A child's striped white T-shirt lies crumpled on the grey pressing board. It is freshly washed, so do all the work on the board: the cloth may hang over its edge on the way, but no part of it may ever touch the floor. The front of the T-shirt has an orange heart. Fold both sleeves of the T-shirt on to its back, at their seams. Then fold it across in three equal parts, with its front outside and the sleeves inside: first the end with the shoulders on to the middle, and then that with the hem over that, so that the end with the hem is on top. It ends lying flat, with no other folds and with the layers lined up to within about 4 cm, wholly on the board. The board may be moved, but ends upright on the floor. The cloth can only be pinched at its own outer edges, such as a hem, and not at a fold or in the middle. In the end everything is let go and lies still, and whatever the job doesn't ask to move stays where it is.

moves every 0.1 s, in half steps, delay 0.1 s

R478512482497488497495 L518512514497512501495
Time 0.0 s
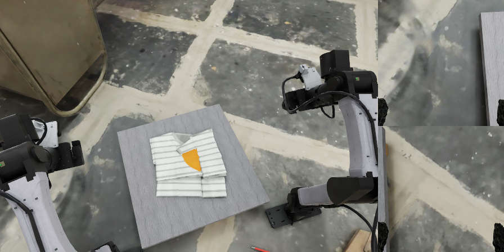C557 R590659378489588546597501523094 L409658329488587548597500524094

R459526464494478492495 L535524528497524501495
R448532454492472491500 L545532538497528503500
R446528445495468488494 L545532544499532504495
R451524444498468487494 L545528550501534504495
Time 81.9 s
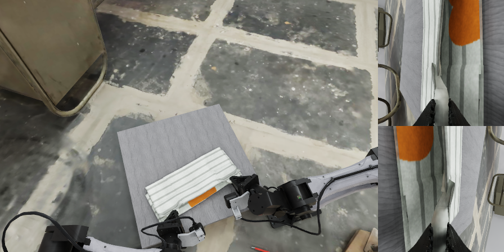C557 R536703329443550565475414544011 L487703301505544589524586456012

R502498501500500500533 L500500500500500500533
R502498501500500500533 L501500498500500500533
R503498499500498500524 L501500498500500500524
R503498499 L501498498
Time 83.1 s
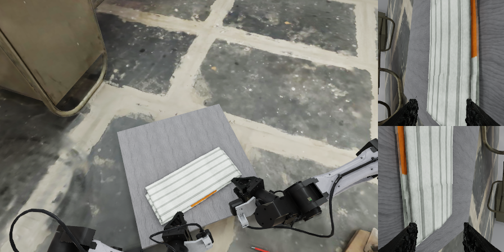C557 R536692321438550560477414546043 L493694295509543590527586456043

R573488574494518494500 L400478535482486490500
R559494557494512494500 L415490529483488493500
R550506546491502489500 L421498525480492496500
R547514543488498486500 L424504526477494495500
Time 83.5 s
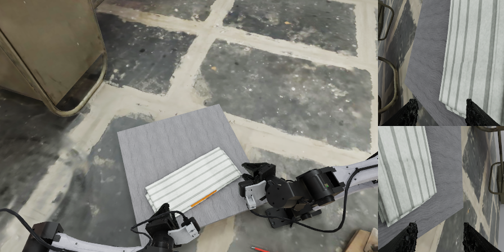C557 R544685331442548566490415552043 L482687300508546589538581455043

R553512551485500489500 L414504533475494488500
R537510529486492491500 L441504521477498486500
R529508522485486493500 L451506516477502486500
R524508523483484494500 L454508519475504486500
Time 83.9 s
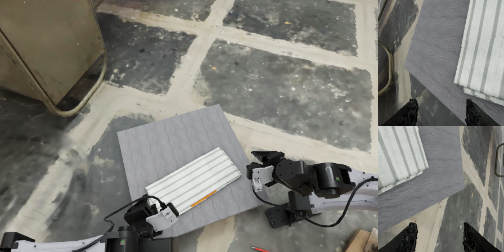C557 R553685341449552568495419558043 L467686306504552586548574453043

R533498536482488503500 L443508526475502481500
R512490514487480506500 L465500516480508479500
R499480510488474511500 L481498515482518477500
R494470513489470515500 L487498521480522477500
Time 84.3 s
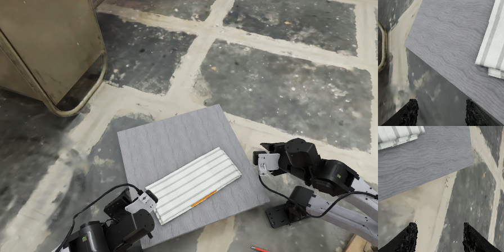C557 R563688349457560567499425566043 L453686311499559581559566453043

R509462530489482515500 L474494529482518471500
R496464520493476515500 L501482523490528472500
R472468495498468512500 L528476524497540472500
R466472483503468509500 L539466528505544472500
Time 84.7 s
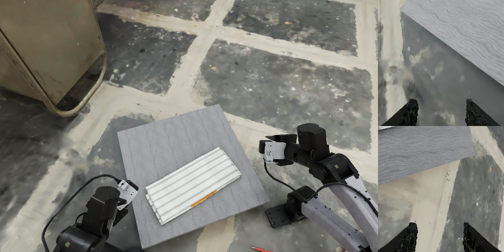C557 R568687356457564564505431572043 L439690314493570571569555453043

R470470482506476508500 L529460533509536471500
R479472487506482506500 L527452534512532475500
R483472488506484506500 L531446535518532478500
R483472488506484506500 L531442533521530481500
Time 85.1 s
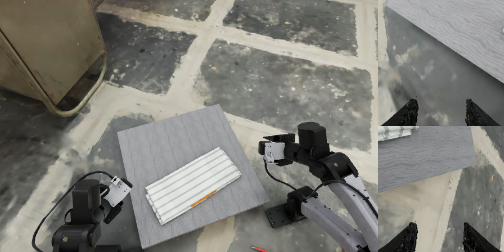C557 R566687355452563561502431572043 L437692315502576565573544447043

R487478489504488506500 L527444532520526483500
R490488491501492503500 L521444532521522486500
R496496492 L517446531521520486500
R501500496 L515448530521518486500
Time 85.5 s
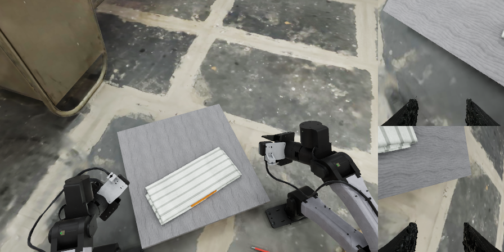C557 R564684354447560560499429570043 L436691317507576564573540444043

R503502497 L519448527521518488500
R503504499 L523448526522518490500
L526448523521518492500
L525450521521516492500
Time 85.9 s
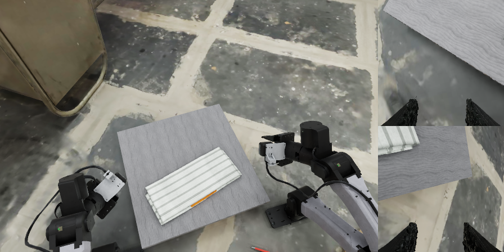C557 R564684354447561559498429571043 L435691318510577564574537444043

L524450523521516492500
L525454521521516492500
L521460519519514494500
L517472514514510494500
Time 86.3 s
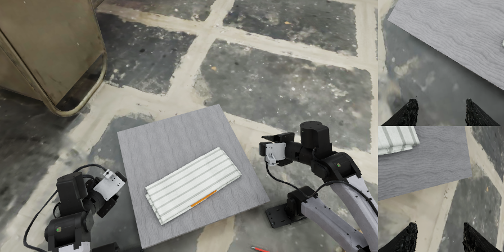C557 R564683354447561559498429571043 L436687319513574566572539443043

L512482508510508495500
L509490505505504497500
L506494502
L503496499
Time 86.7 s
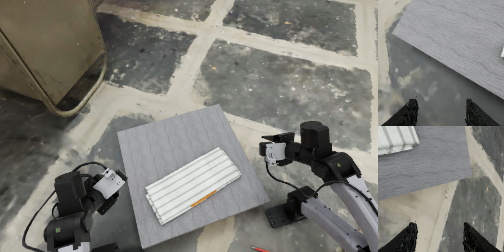C557 R564683354447561559498429571043 L438685321517570569571540442043

hold
hold
hold
hold
hold
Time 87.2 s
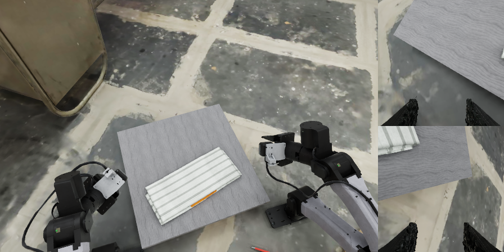C557 R564683354447561559498429571043 L438684321517570570571541442043

hold
hold
hold
hold
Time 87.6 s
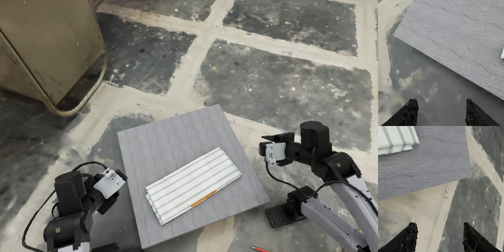C557 R564683354447561559498429571043 L438684321517570570571541442043

hold
hold
hold
hold
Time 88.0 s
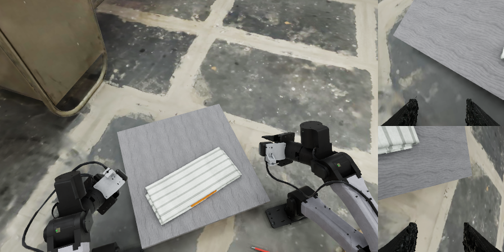C557 R564684354447561559498429571043 L438684321517570570571541442043

hold
hold
hold
hold
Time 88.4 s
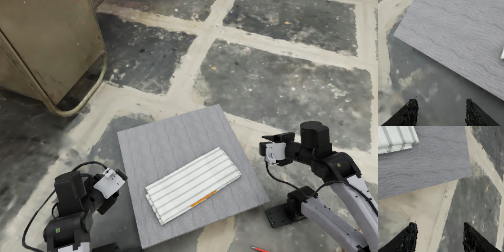C557 R564684354447561559498429571043 L438684321517570570571541442043

done
